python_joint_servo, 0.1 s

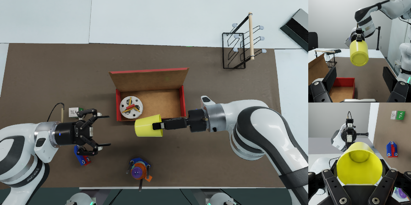R joints 13 -4 4 -123 86 103 -31, 457 -6 346, -13 98 -17, 6 -16 -98, 77. L joints -9 -18 4 -143 -93 95 126, 440 144 352, 8 -100 0, -100 -8 0, 88. Camera 458 11 882, 15 -2 -99, 1 -100 2
right.servo_j([0.228, -0.068, 0.062, -2.155, 1.504, 1.798, -0.543])
right.gripper.move(0.077)
left.servo_j([-0.155, -0.308, 0.065, -2.492, -1.616, 1.656, 2.195])
left.gripper.move(0.088)

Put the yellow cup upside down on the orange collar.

right.servo_j([0.249, -0.065, 0.080, -2.179, 1.597, 1.822, -0.563])
right.gripper.move(0.036)
left.servo_j([-0.155, -0.299, 0.066, -2.483, -1.613, 1.650, 2.198])
